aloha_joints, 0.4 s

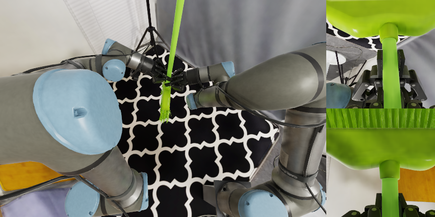R joints -69 -131 -113 16 149 136, 539 33 510, 0 91 -41, -100 0 1, 23. L joints -80 -107 -112 -67 36 -72, 540 23 559, 0 -81 -59, 100 0 -1, 23. Camera 78 15 1176, 42 4 -91, 6 -100 -2
[-1.396, -1.875, -1.951, -1.163, 0.630, -1.254, 0.26, -1.203, -2.287, -1.973, 0.272, 2.594, 2.374, 0.26]

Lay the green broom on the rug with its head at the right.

[-1.365, -1.873, -1.938, -1.289, 0.545, -1.141, 0.00, -1.184, -2.171, -1.992, 0.068, 2.510, 2.289, 0.00]
